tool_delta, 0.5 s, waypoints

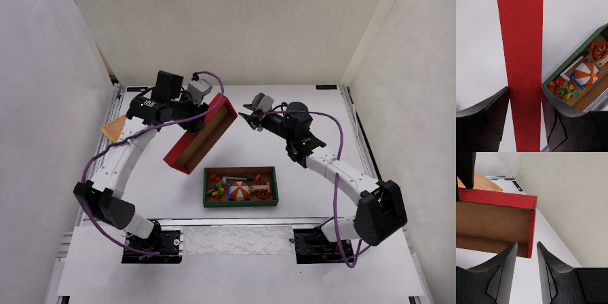R 42 642 540, -83 -1 56, 52 -38 76, 27. L -109 671 515, 50 70 51, 72 -1 -69, 42. Camera 937, -1 86 51, 100 1 0

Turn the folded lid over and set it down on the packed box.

R481498500500494502501 L502502497499501501489
